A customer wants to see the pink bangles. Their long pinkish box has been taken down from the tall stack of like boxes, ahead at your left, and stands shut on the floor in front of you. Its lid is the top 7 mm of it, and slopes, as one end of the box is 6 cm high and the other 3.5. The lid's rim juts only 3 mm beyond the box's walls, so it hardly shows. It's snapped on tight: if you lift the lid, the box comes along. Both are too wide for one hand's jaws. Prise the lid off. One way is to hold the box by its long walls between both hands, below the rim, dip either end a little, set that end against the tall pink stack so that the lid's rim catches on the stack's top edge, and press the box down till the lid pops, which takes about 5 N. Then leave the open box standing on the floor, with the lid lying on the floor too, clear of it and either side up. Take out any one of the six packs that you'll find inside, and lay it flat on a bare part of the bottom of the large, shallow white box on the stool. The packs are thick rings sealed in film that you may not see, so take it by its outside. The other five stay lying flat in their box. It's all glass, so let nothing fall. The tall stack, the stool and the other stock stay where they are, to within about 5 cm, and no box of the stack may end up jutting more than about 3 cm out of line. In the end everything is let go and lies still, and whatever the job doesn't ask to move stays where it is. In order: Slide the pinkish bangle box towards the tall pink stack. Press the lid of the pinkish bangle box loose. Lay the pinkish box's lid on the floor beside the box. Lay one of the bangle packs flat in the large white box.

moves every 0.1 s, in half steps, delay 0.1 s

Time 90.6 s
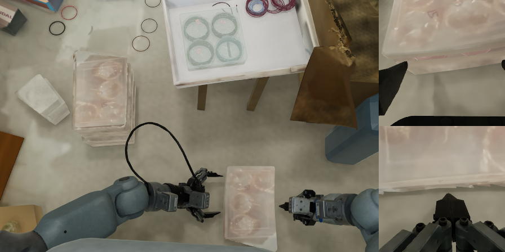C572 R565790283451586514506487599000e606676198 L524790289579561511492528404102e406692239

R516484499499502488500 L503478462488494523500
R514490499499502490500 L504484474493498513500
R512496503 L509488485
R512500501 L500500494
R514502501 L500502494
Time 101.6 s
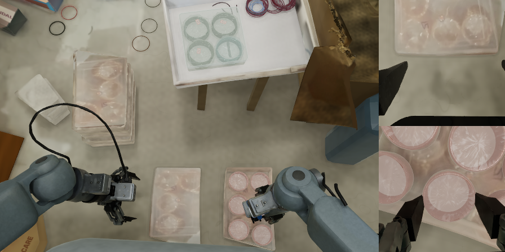C572 R552793282492600498465499594056e604681215 L466774284549587497495499400102e374667228

R500430504
R498440504
R498452504
R498474502e515486509
R500490502e511490509
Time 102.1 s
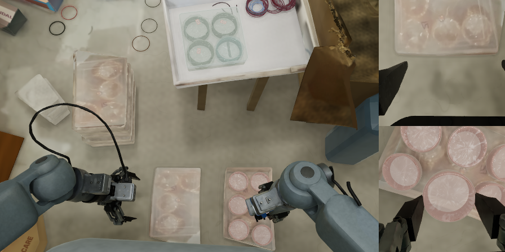C572 R552780282492600498466499594056e609677215 L466774284549587497495499400102e374667228

hold
hold
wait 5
R496472506
R491446511500500504490
R484412523502500506490
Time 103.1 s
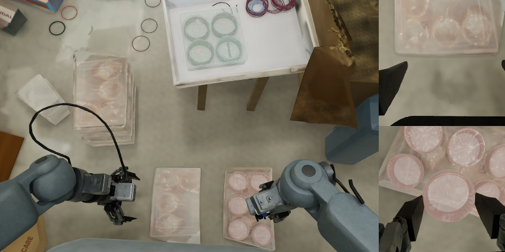C572 R552776282492600498466499594056e611675216 L466774284549587497495499400102e374667228

R484392527502500506490e532466530
R476378536503498508490e537460542
R480376533502498506490
R476376534504498506490
R478374534505498508490e527460546
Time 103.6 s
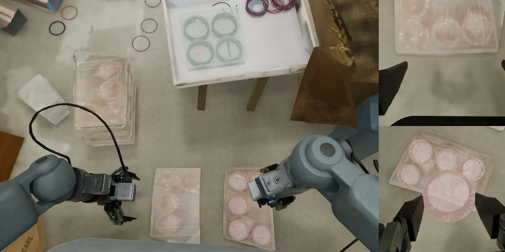C572 R547749287486599497466498594056e618667224 L466774284549587497495499400102e374667228

R478374536505500508490e532446558
R484376535504500504490
R480378535504498506490
R485380541504498504490
R490388557e524400585
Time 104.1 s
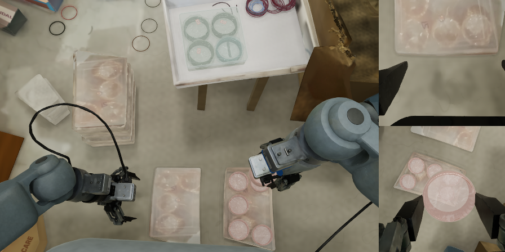C572 R541718294479598497466495594056e625653238 L466774284549587497495499400102e374667228

R493392569504498500490
R502408592
R507422604
R512444613502502496490
R516460619502502494490
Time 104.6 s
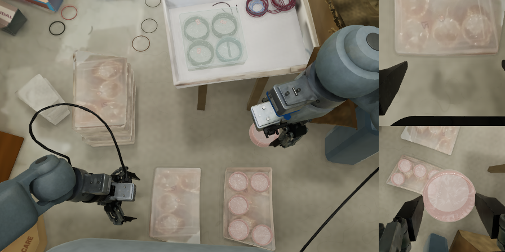C572 R539695312478598498465494594056e625632259 L466774284549587497495499400102e374667228

R520478621501502492490
R522490621501502490490e459448571
R524498621499502490490
R526500623499502492490
R526504621499502492490
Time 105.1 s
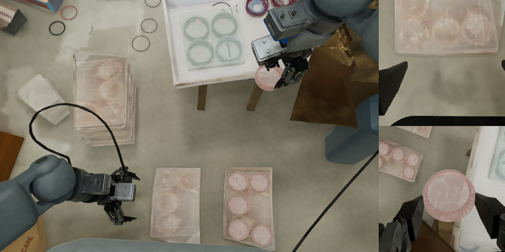C572 R543691341485599498464496593056e615619277 L466774284549587497495499400102e374667228

R526504619499502490490
R521516607499502492490e434470561
R523526599499504492490
R520548565500504494490
R513562537
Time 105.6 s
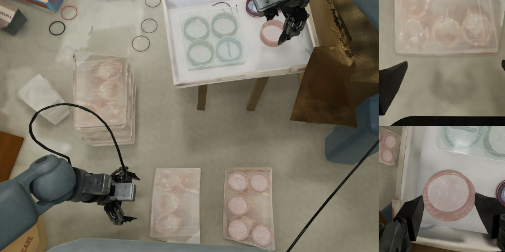C572 R547694367491600498464498593056e600614291 L466774284549587497495499400102e374667228

R509572511e483506511
R502568506e485500509
R506548504
R504534500
R500526498
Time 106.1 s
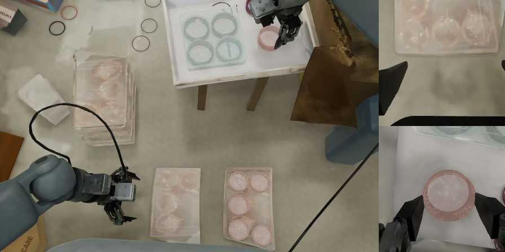C572 R548708371492600498466499594056e596617294 L466774284549587497495499400102e374667228

R500526500e492492505
R500516502e492488505
R504504502
hold
hold
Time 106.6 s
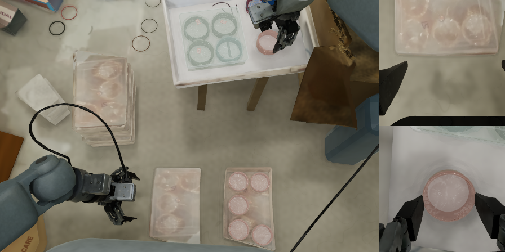C572 R548712370492600498465499594056e595616295 L466774284549587497495499400102e374667228

hold
R500500502500500500518
R500500502500500500518
R500500500500500500514
hold
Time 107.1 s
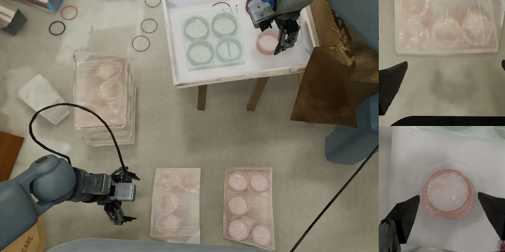C572 R548712371492600498466499594071e595616295 L466774284549587497495499400102e374667228

hold
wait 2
R500478500
R500454500
R500434500
R500428498
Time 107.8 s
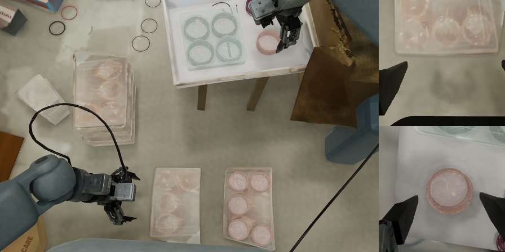C572 R549707370492600498465500594073e596613294 L466774284549587497495499400102e374667228

R497426488e511442489
R497426480e515436485
R504438476
R502450470
R499474480
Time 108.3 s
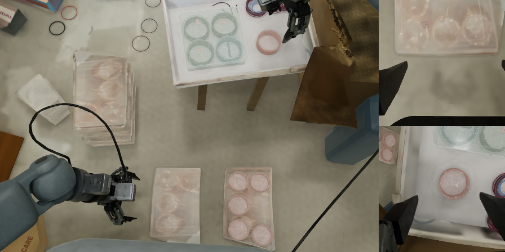C572 R548690366492600498466499594073e599602291 L466774284549587497495499400102e374667228

R499490492e502480496
Re498486498
hold
hold
hold
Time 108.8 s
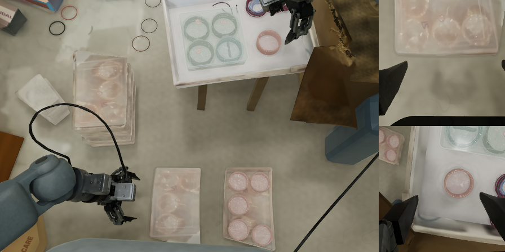C572 R548688364492600498466499594073e600599290 L466774285549587497495499400102e374667228

hold
hold
hold
hold
hold
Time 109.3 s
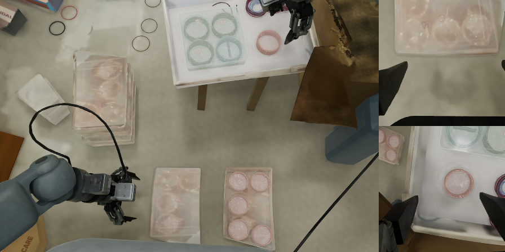C572 R548688364492600498466499594073e600599290 L466774285549587497495499400102e374667228

hold
hold
hold
hold
hold
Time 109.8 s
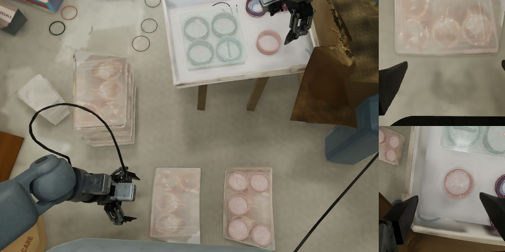C572 R548688364492600498466499594073e600599290 L466774285549587497495499400102e374667228

done
